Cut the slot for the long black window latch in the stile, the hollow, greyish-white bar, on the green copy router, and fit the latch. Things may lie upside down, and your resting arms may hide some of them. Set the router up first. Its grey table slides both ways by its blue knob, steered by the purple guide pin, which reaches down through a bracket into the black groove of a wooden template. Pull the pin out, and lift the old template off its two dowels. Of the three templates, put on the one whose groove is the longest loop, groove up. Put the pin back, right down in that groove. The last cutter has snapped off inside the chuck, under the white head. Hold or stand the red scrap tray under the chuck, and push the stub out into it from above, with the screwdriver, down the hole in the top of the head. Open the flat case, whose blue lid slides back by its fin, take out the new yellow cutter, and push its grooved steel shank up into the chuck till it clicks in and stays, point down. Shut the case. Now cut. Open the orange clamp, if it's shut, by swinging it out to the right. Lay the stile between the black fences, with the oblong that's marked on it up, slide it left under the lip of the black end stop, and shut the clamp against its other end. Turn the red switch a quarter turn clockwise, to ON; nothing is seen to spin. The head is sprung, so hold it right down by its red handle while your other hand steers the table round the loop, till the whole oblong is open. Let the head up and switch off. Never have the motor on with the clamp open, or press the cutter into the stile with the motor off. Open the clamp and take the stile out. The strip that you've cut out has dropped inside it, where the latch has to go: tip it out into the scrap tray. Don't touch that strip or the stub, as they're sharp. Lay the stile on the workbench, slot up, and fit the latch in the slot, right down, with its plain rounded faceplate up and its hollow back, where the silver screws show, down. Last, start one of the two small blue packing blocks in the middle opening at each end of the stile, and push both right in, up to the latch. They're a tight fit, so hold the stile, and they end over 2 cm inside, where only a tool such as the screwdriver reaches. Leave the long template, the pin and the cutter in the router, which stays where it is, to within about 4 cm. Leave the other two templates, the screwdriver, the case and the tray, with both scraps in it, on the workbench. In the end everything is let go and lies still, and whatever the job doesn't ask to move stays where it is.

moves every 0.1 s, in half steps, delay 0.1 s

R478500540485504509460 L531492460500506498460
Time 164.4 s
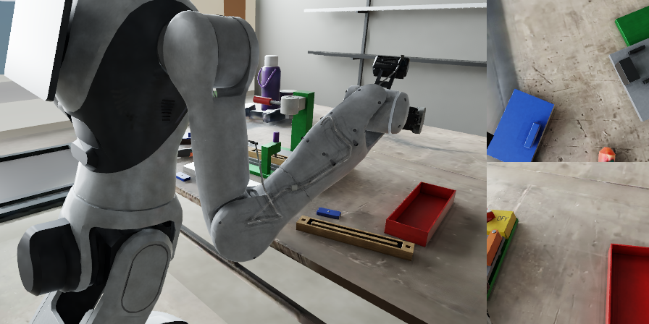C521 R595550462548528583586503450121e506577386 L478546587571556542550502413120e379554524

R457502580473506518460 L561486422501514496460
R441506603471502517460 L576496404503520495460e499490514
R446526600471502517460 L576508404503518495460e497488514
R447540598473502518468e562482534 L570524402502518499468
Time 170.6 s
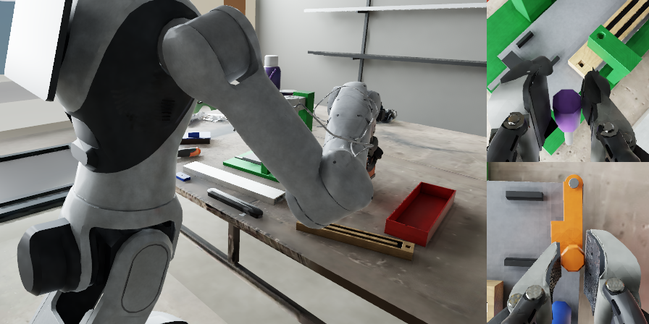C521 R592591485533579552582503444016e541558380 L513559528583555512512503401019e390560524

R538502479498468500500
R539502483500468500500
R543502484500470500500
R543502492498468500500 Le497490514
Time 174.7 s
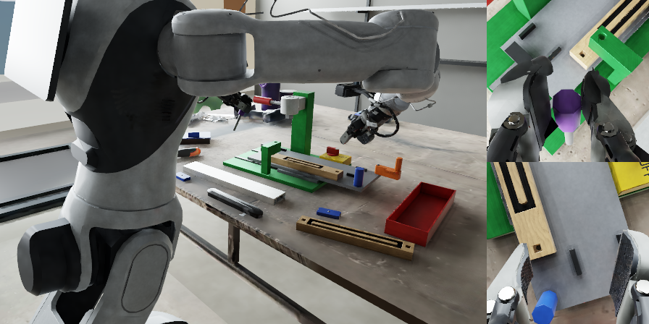C521 R577577492463578551582502557060e565506392 L513559529583555513513504401019e389558525

R468510502499484498500
R469512500499486498500
R465512501498486500500
R434522508498474500500
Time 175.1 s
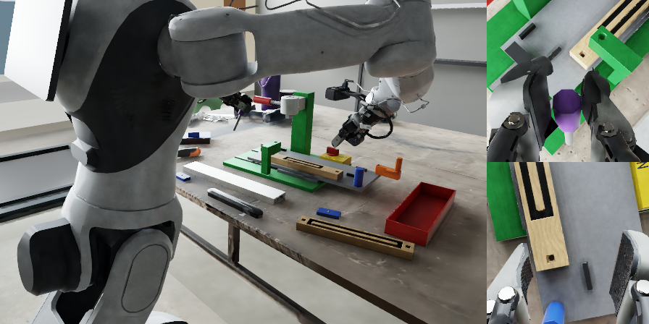C521 R570579492458578546575502566060e565500398 L513559529583555513513504401019e389558525

R406534512498462500500
R436524507498476501500
R482510500498494500500
hold
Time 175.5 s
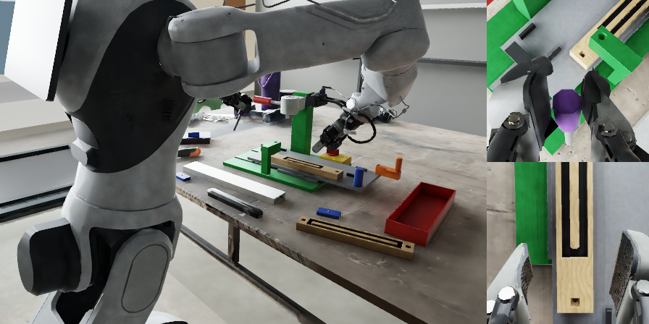C521 R558583493451578538564502577060e565498403 L513559529583555513513504401019e389558525

hold
hold
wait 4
R484516515
R468534529
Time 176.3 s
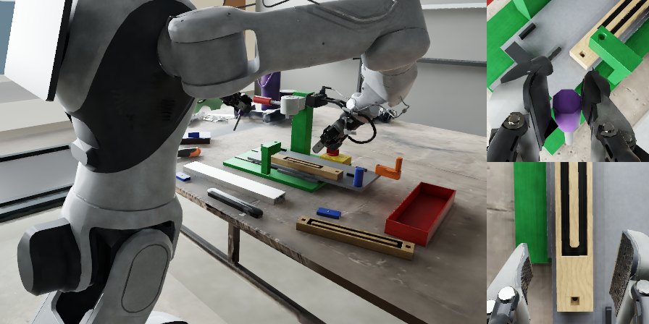C521 R558584494452579539564502577060e565498404 L513559529583555513513504401019e389558525

R452544533
R452544533
R462544528
R472546522e492514539
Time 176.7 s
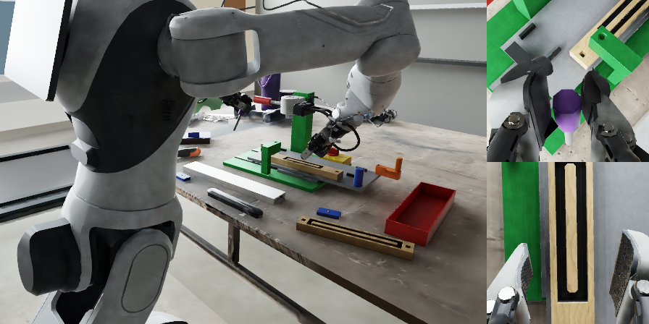C521 R550593501452579538564502577060e564501411 L513559529583555513513504401019e389558525

R485538511e494510532
R494532500
R500518498498500500460
R498506500500500500460
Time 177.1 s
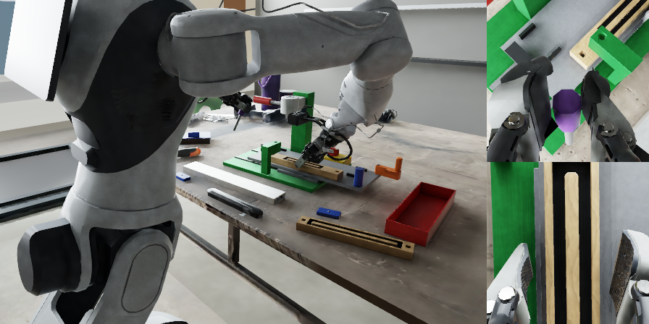C521 R548599502452579538564502577054e563503415 L513559529583555513513504401019e389558525

R500500502500500500460
R500500502500500502460
R500500502500500502460
R500500502500500500460
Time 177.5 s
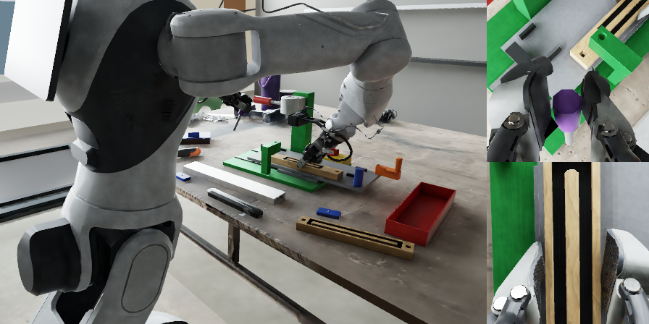C521 R548599502451579538564502577041e563504415 L513559529583555513513504401019e390558525

hold
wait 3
R498492501
R498484501501500502490
R498476501
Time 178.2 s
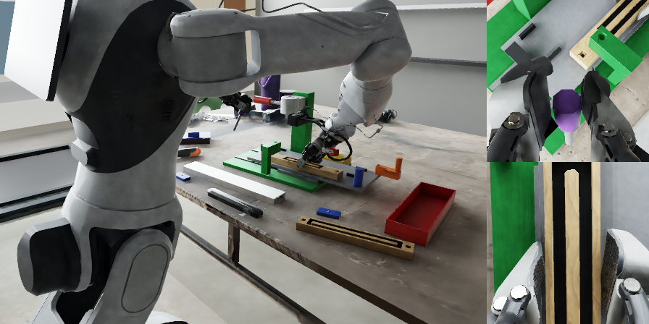C521 R548599502452579538564502577041e563503415 L513559529583555513513504401019e390558525

R498474501503500503490
R498482501
R500490502e499490504
R500494502e499492506
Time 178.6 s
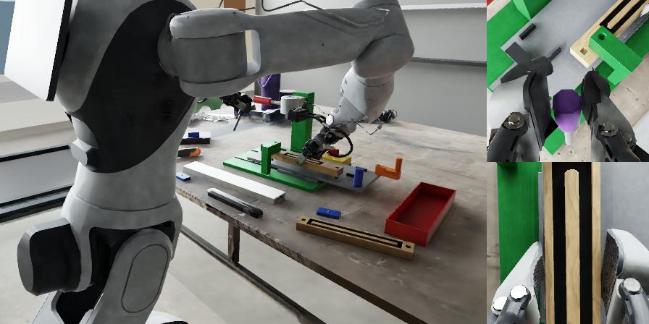C521 R548595502451578539564502577041e563502414 L513559529583555513513504401019e390558525

R500496502
R500496502
R499496504
R500496502
R500496502
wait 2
R512496517
R525498531
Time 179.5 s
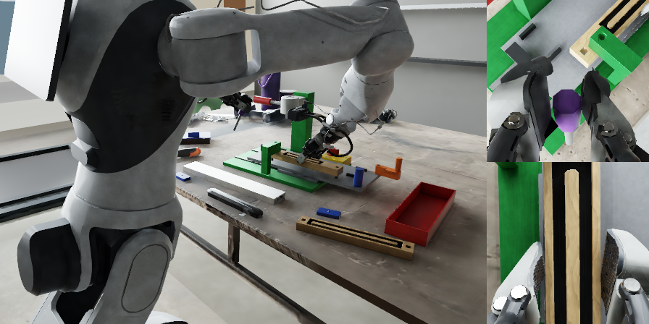C521 R548595503451578538563502577041e563501415 L513559529583555513513504401019e390558525

R537484524
R544470507
R554448483500504498490
R559436463e504454466
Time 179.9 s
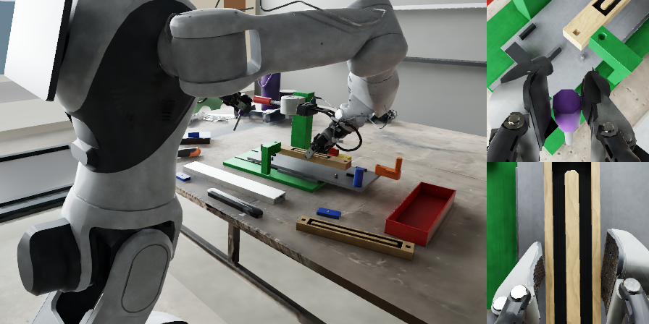C521 R557590504451578538564503577041e563500415 L513559529583555513513504401019e390558525

R569438439499518498490e506446435
R575448422499530498490
R577456406500538498490
R578462404500544498490
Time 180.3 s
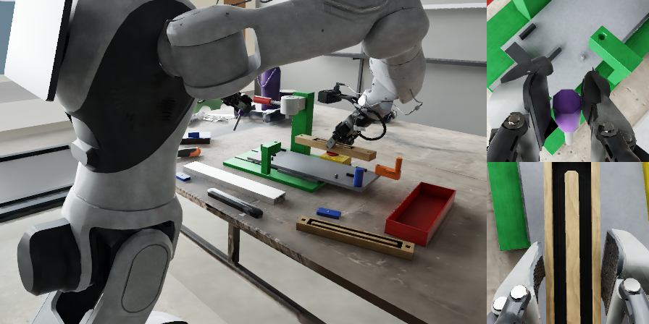C521 R569580492458579545575502566041e563492403 L513559529583555513513504401019e390558525

R577474400500546500490
R577482400502548500490
R579494398502548500490
R579498400502548500490
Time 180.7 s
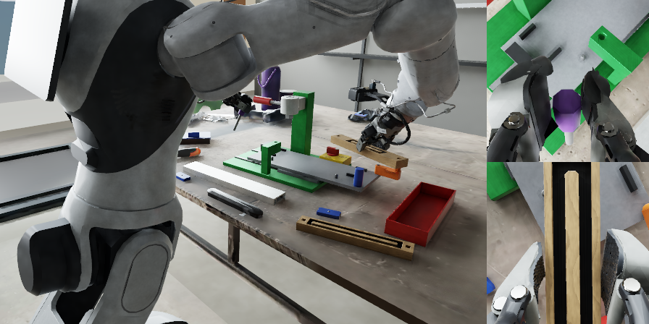C521 R586576472476579556593502537041e560490379 L513559529583555513513504401019e390558525

R579506400500548500490e468552397
R576508402502546500490e462566404
R576508404504548501490
R578510404504548501490
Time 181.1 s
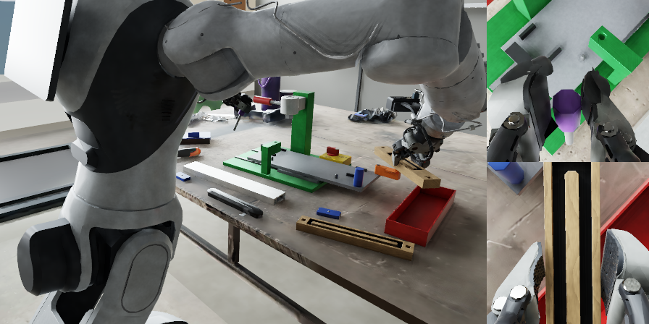C521 R602578451497580560600502503041e554499360 L513559529583555513513504401019e390558525

R578516404504546501490
R581520401502548500490
R579528400500548500490
R578534404500546498490
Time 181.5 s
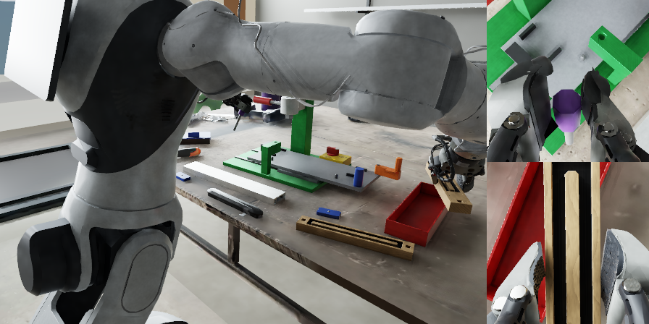C521 R621584429520579557593503464041e547509350 L513559529583555513513504401019e390558525

R560560426500534498490
R538588448500522500490
R512596468497510503490
R500590482493502502490e534490544
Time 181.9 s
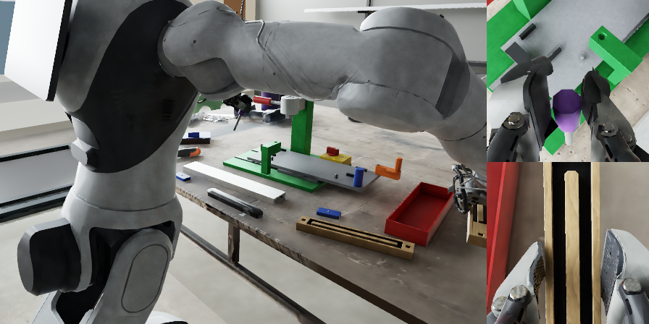C521 R631595420531577555585503448041e548509351 L513559529583555513513504401019e390558525

R494570490493500502490e523508531
R494554492
R497526497500500500518
R500508498500498500518
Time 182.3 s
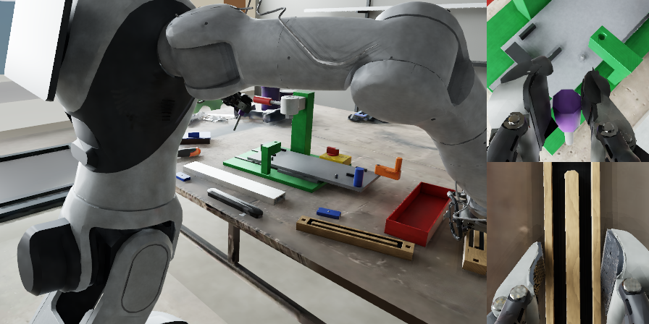C521 R630607419531579553585502447042e553507358 L513559529583555513513504401019e390558525

R499504498498498500515
hold
hold
hold
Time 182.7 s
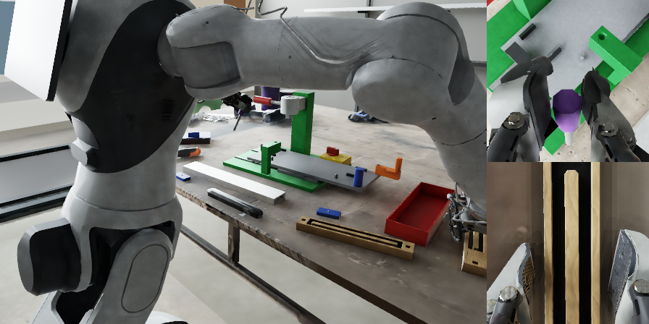C521 R630607419531579553585502448057e553508357 L513559529583555513513504401019e390558525

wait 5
R495462503500494500500
R493424504500488500500
R493428519506478500500
R487454526507468498500
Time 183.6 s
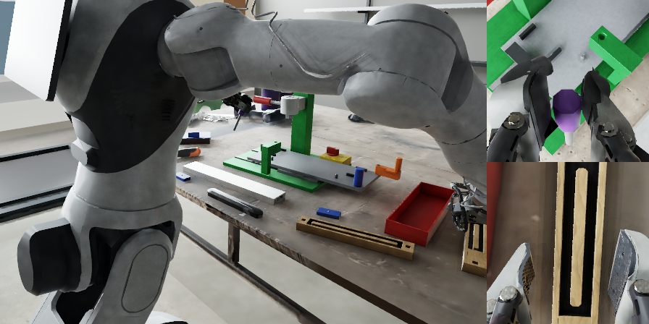C521 R627598419524579556590503457057e551508354 L513559529583555513513504401019e390558525

R479480517500462498500
R477488517500460498500
R471494517498452500500
R463498515498446501500
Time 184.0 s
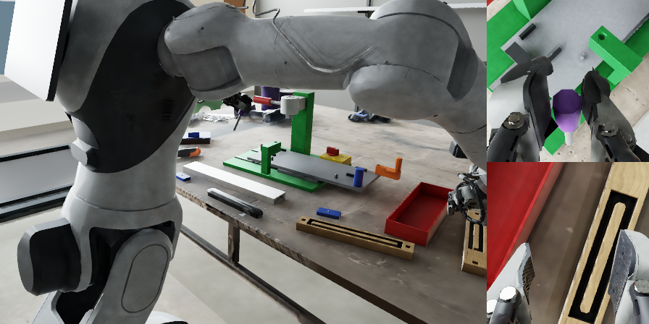C521 R621595423505578562599502488057e553506358 L513559529583555513513504401019e390558525

R469498509498458500500e519502532
R475500502498470500500e514490526
R474498504502472500500
R475498500498472500500
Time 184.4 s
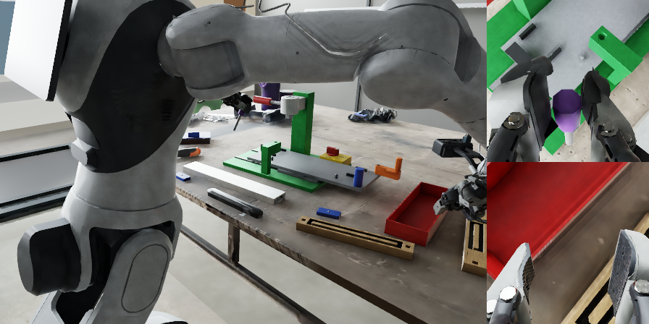C521 R615594424490578562599502513057e557504364 L513559529583555513513504401019e390558525

R456496493496460499500
R438494493498448500500
R427492488500444500500
R422492482502444500500e505472520
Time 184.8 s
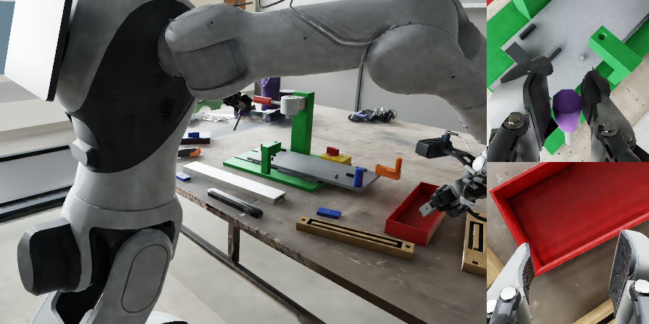C521 R602594421468579552587502550057e559499370 L513559529583555513513504401019e390558525

R415492479501444502500e502464517
R410492471498444501500
R408490473500444500500
R407488475500444500500
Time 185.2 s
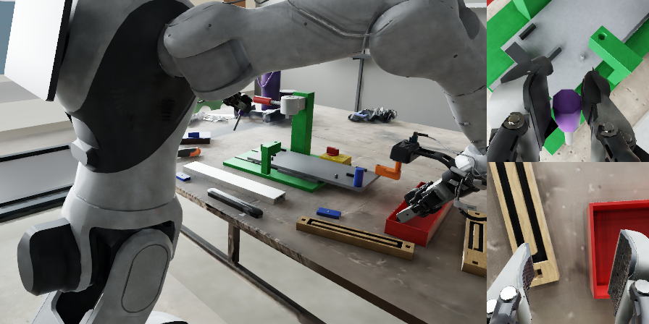C521 R584593414449579534559502581057e559494371 L513559529583555513513504401019e390558525

R447490489500468500500e496472507
R485492500502492500500e501486511
R502498500
hold
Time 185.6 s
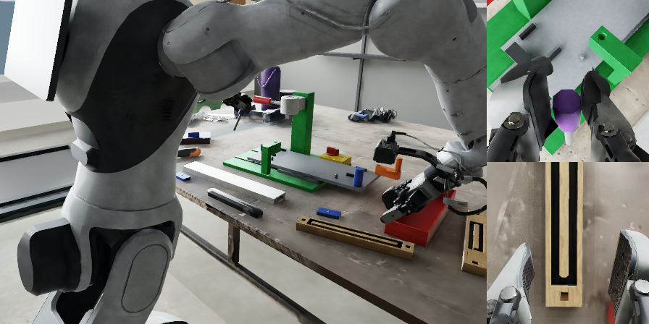C521 R577592412445579527547502588057e558490371 L513559529583555513513504401019e390558525

hold
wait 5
R477516509
R454534517
R441540520500502502500
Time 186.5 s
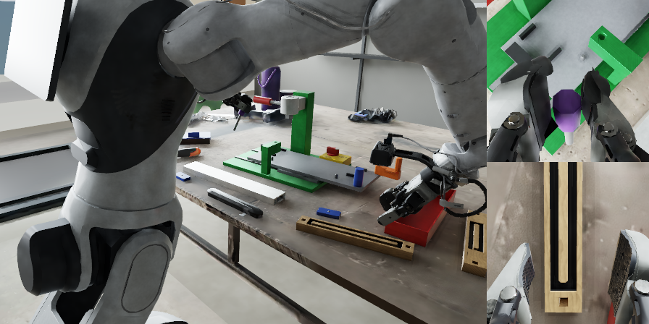C521 R575594413446579527547502588057e558490371 L513559529583555513513504401019e390558525

R441538520
R452540517e503508503
R461542515e509512513
R477540500
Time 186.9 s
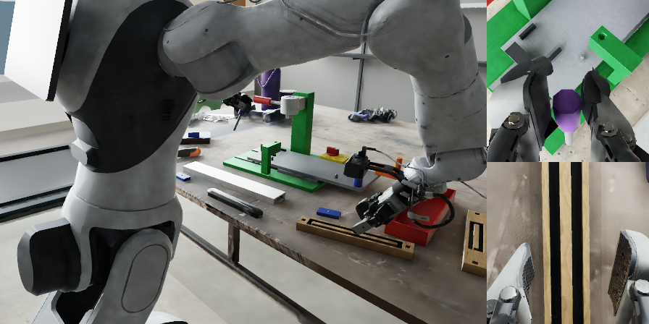C521 R565603418446579528548502588057e558493369 L513559529583555513513504401019e390558525

R488532499
R499518498500502500460
R500506498500502500460
R500500500500500500460
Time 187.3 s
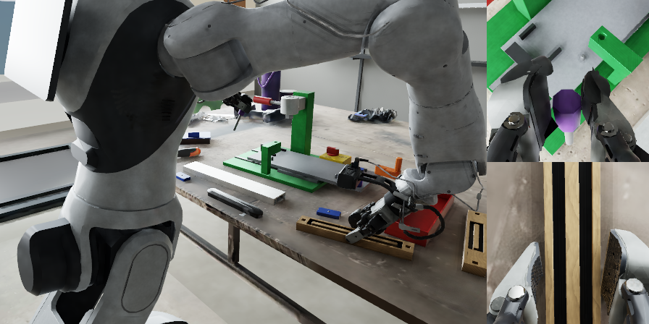C521 R563607418445579528548502588041e559495370 L513559529583555513513504401019e390558525

R500500500500500500460
R500500500500500500460
R500500498500500500460
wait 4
R503462503
R507424506
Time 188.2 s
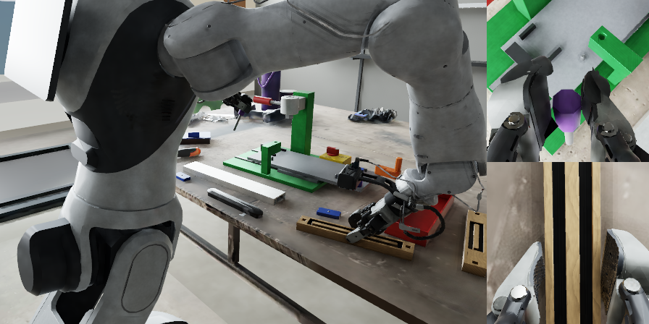C521 R563605417445579527548503588041e559493371 L513559529583555513513504401019e390558525

R533414541
R556424566
R552444596500502498490e522468586
R534464610499504498490e520474594
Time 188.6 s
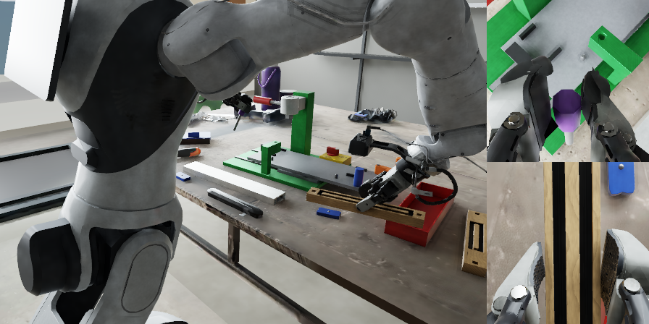C521 R570591427445578529549502587041e558488374 L513559529583555513513504401019e390558525

R514474615499504498490
R505476619498506500490
R500478622500506500490e506488592
R498480623500504498490e500488599
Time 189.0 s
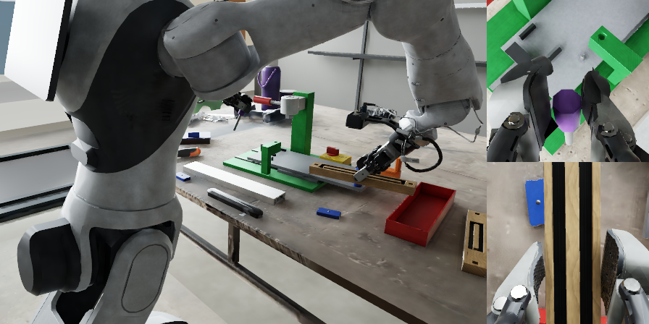C521 R573584451447579532554502584041e561484391 L513559529583555513513504401019e390558525

R493484618497504497490
R490486621498506500490
R481488623500508500490
R476492622500508498490e479500592
